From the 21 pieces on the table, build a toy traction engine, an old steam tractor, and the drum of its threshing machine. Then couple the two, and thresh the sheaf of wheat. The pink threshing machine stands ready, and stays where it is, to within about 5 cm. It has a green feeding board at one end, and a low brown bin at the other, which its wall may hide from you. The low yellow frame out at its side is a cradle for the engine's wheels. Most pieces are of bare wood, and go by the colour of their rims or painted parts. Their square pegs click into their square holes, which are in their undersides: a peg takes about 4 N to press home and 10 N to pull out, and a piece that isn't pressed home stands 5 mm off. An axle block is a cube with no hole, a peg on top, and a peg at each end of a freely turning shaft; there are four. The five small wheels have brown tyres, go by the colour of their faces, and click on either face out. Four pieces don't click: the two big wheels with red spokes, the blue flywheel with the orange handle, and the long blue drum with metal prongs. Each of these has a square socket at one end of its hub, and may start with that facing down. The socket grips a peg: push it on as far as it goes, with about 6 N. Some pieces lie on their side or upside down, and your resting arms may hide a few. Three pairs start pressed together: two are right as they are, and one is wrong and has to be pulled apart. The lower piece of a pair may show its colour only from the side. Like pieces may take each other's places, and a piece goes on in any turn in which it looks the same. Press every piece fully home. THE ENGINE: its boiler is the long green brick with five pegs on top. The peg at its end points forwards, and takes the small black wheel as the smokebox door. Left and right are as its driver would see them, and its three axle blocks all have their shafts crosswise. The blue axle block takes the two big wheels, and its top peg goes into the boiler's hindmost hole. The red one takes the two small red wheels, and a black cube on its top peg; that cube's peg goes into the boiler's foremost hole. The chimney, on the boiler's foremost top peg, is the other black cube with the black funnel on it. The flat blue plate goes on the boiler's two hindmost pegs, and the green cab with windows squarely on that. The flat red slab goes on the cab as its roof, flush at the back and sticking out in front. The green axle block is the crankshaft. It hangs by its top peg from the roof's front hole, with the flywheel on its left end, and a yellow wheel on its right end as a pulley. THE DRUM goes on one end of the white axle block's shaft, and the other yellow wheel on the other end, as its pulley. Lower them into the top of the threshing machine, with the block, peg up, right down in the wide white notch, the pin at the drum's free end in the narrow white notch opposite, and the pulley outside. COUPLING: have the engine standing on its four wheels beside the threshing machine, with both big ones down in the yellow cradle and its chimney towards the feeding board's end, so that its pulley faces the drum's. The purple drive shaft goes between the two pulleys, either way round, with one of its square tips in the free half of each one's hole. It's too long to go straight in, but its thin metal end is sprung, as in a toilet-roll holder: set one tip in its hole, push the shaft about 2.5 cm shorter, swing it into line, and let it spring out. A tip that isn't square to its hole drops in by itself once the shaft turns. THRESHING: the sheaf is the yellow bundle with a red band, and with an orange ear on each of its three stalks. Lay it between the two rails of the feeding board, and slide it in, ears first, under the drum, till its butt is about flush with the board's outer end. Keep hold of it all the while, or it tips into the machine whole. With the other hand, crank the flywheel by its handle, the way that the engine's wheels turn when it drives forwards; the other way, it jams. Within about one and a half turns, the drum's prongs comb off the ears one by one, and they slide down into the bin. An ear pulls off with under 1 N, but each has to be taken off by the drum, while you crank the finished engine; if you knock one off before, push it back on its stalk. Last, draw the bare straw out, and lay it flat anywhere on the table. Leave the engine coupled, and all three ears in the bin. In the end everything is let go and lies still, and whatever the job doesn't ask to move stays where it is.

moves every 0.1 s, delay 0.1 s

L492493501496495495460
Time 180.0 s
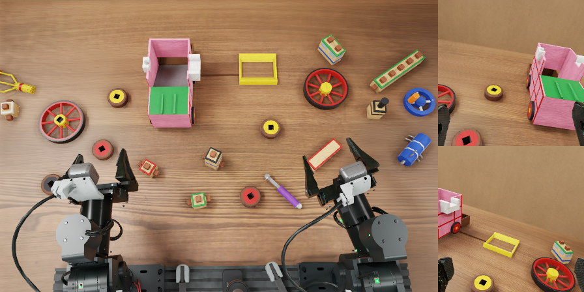C571 R549674310465498594592484535092 L438682312496508600598483505092

L485486501491490491460
L479474503489486488466
L475458505494483487484
L472458508494481487493
L471463509493480487500
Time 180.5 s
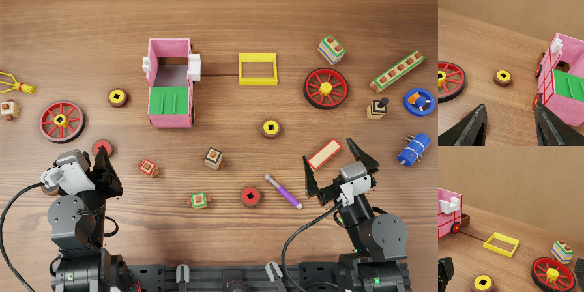C571 R549674310465498594592484535092 L434681313487527595595475520038

L470465513494480488500
L469465515495479489500
L468468518495478490500
L467469520495477491500
L465471522495476492500
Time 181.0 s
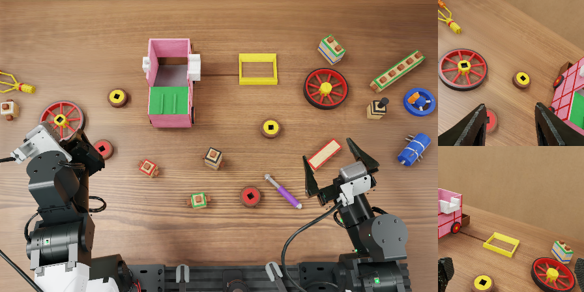C571 R549674310465498594592484535092 L424675318472547583582467546038

L464472523495476493500
L463476525496475494500
L462479527496475495500
L460482528497474496500
L459485529497474497500
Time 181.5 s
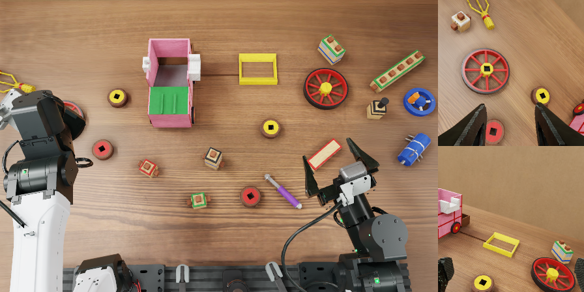C571 R549674310465498594592484535092 L413673329458565563563471572038

L459491529496474498500
L459494529496475500500
L468492521500480501500
L468495520500481503500
L466498521499480503500
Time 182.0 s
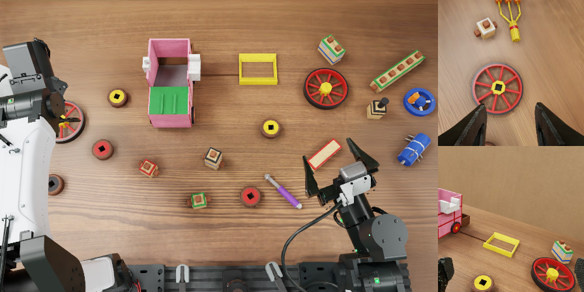C571 R549674310465498594592484535092 L401677339447574542540479589038

L467499521499482503500
L467505519498482504500
L466506519498481505500
L466507519498482505500
L465513517497482506500
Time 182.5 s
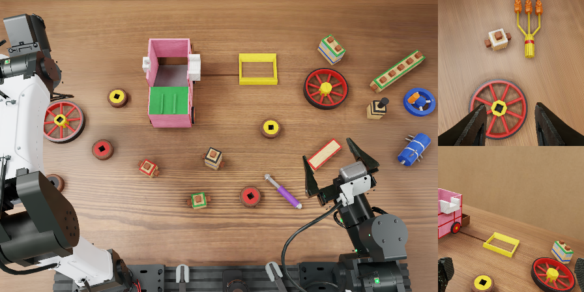C571 R549674310465498594592484535092 L391684347440576524522487597038

L465515516498482507500
L464517516498482507500
L465520513497483508500
L464521511497484508500
L467520509497485508500
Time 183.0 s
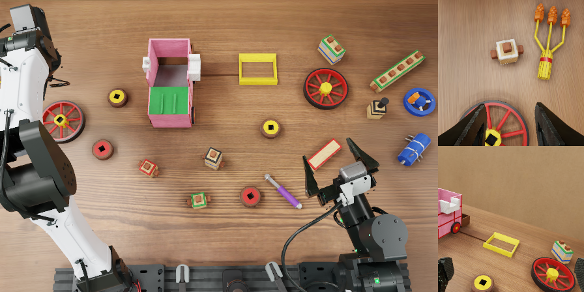C571 R549674310465498594592484535092 L381696353435576505504497600038

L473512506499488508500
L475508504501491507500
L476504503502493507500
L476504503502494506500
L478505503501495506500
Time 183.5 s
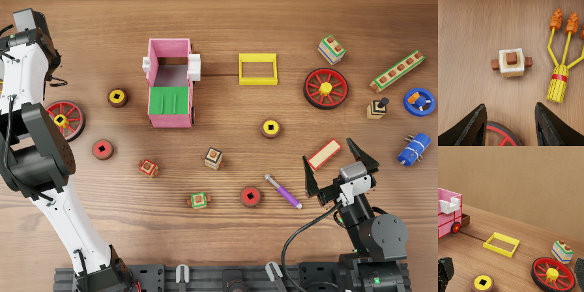C571 R549674310465498594592484535092 L374705354432573495494502600038

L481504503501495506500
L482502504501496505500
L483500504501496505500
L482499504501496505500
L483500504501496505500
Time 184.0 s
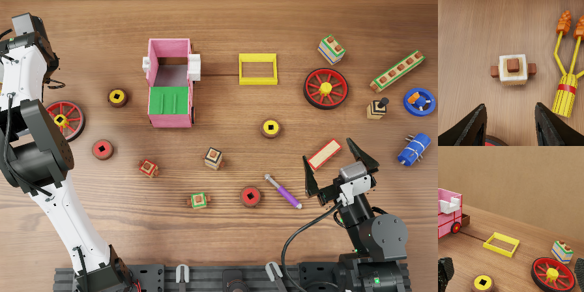C571 R549674310465498594592484535092 L371709354431572492491503600038

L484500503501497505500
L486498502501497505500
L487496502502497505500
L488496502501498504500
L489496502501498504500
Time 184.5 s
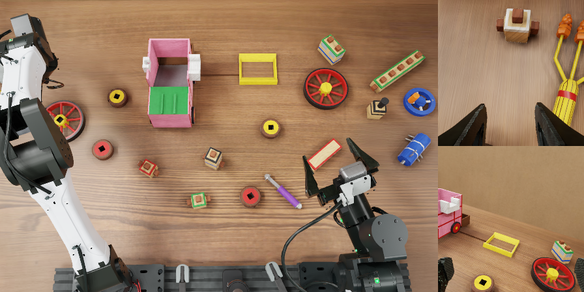C571 R549674310465498594592484535092 L369711354431571491490503599038

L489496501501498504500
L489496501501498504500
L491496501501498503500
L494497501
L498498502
